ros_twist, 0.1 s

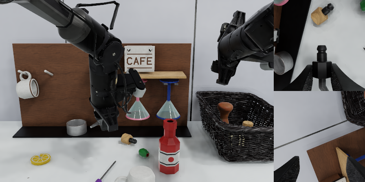R 493 -187 250, 94 4 -33, -33 27 -90, 63. L 454 95 91, 45 6 -89, -84 -31 -45, 23. Camera -185 29 355, 96 -2 -28, -2 -100 0

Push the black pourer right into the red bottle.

right_twist: {linear: {x: 0.000, y: 0.000, z: 0.000}, angular: {x: 0.00, y: 0.00, z: 0.00}}
right_gripper: {position: 0.064}
left_twist: {linear: {x: -0.042, y: -0.087, z: 0.076}, angular: {x: 0.94, y: -0.22, z: -1.06}}
left_gripper: {position: 0.012}
